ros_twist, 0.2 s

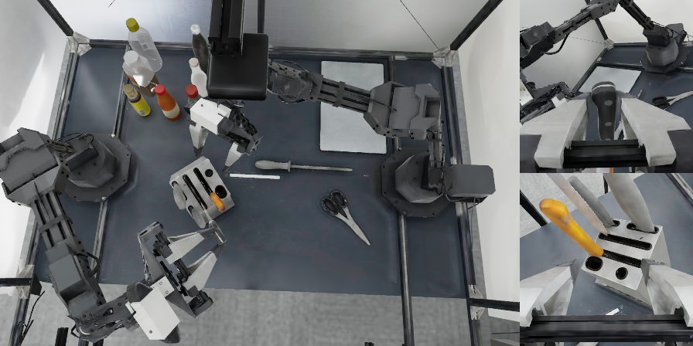R -44 86 304, -65 35 -67, 48 88 -1, 62. L -222 51 451, 64 -74 -21, -74 -53 -41, 23. Camera -267 -27 1037, 26 1 -96, 5 -100 0

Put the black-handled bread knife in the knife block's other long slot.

right_twist: {linear: {x: 0.000, y: 0.000, z: 0.000}, angular: {x: 0.00, y: 0.00, z: 0.00}}
right_gripper: {position: 0.062}
left_twist: {linear: {x: 0.010, y: 0.008, z: -0.022}, angular: {x: 0.00, y: 0.00, z: 0.00}}
left_gripper: {position: 0.000}
